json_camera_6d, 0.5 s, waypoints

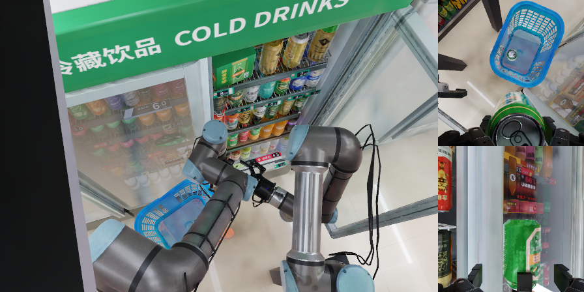R 57 96 1325, -85 -50 18, -53 80 -28, 88. L -11 62 1313, 0 34 94, -85 -49 18, 67. Camera 1302, 0 -34 -94
{"right": {"position": [0.057, 0.096, 1.325], "rotation": [0.004, 0.330, 0.944, -0.529, 0.802, -0.278], "gripper": 0.088}, "left": {"position": [-0.011, 0.062, 1.313], "rotation": [-0.522, 0.802, -0.291, -0.853, -0.490, 0.179], "gripper": 0.067}}

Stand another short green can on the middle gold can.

{"right": {"position": [0.050, 0.101, 1.328], "rotation": [0.004, 0.332, 0.943, -0.521, 0.806, -0.282], "gripper": 0.087}, "left": {"position": [-0.004, 0.057, 1.304], "rotation": [-0.524, 0.803, -0.284, -0.851, -0.492, 0.182], "gripper": 0.045}}
